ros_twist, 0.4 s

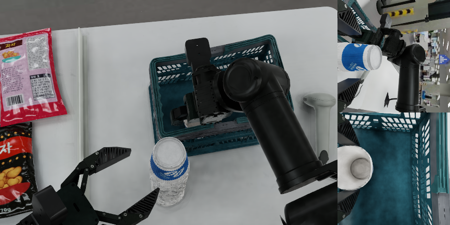R 514 -100 75, 17 2 -98, 8 -100 0, 78. L 340 27 325, 49 -83 -26, -86 -51 0, 80. Camera 132 6 1170, 34 -3 -94, -9 -100 0

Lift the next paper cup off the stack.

right_twist: {linear: {x: -0.001, y: 0.007, z: 0.037}, angular: {x: 0.02, y: 0.00, z: 0.00}}
right_gripper: {position: 0.094}
left_twist: {linear: {x: 0.000, y: 0.000, z: 0.000}, angular: {x: 0.00, y: 0.00, z: 0.00}}
left_gripper: {position: 0.080}
